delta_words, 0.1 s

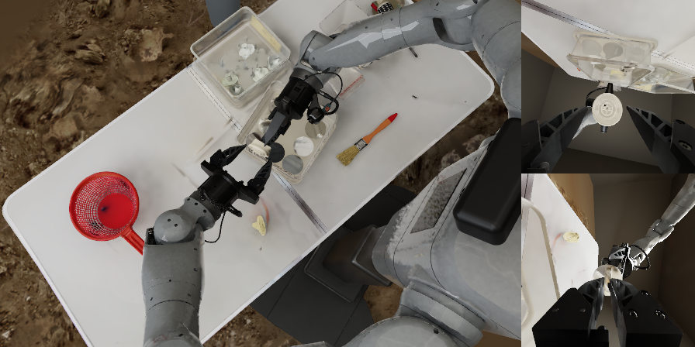R 6 902 286, -54 8 -84, -8 -100 -4, 9. L -12 901 256, 60 32 74, -80 17 58, 65. Camera 1060, 0 97 23, 100 0 0

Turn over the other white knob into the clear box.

R right 17 down 5 away 23 tipaway 4 cw 2 tipright 5 close 9 L left 11 up 1 near 25 tipnear 2 cw 2 tipleft 4 open 1
